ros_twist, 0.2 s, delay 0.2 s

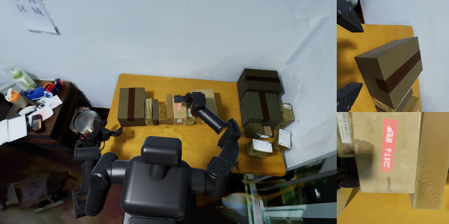R 621 -146 49, 33 5 -94, 93 13 33, 0. L 368 341 113, 76 -22 -61, -27 -96 1, 108. Camera -137 -35 1259, 48 2 -88, 9 -100 2

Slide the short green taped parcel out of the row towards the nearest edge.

right_twist: {linear: {x: -0.101, y: -0.015, z: -0.003}, angular: {x: -0.03, y: 0.17, z: -0.01}}
right_gripper: {position: 0.000}
left_twist: {linear: {x: 0.000, y: 0.000, z: 0.000}, angular: {x: 0.00, y: 0.00, z: 0.00}}
left_gripper: {position: 0.108}
